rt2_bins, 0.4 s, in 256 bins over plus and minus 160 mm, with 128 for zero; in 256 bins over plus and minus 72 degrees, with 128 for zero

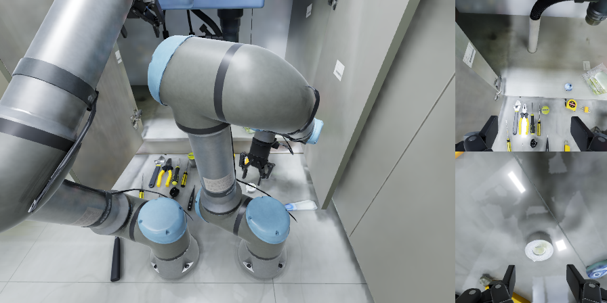R 273 -125 58, -32 21 -92, -55 -83 0, 65. L 369 208 568, 48 2 -88, 2 -100 -1, 88. Camera -344 -41 739, 76 1 -65, 0 -100 -2

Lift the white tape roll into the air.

0 129 128 111 128 128 128 69 128 128 128 128 128 128 0
